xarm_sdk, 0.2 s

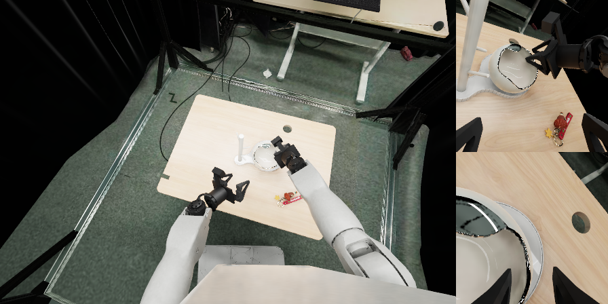R 596 -167 97, 69 15 -70, 50 -80 33, 38. L 418 33 205, 65 -68 -34, -48 -71 51, 89. Base. Camera 164 61 1064, 40 2 -92, 1 -100 -1
right.set_servo_cartesian([596.0, -167.2, 96.6, 154.9, -38.9, 48.7])
right.set_gripper_position(354)
left.set_servo_cartesian([417.8, 32.8, 204.7, 123.5, -52.5, 16.2])
left.set_gripper_position(842)
base.move(0.0, 0.0, 0.0)

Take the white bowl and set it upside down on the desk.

right.set_servo_cartesian([600.5, -165.9, 94.4, 154.6, -39.3, 49.0])
right.set_gripper_position(371)
left.set_servo_cartesian([417.9, 32.8, 204.8, 123.5, -52.6, 16.2])
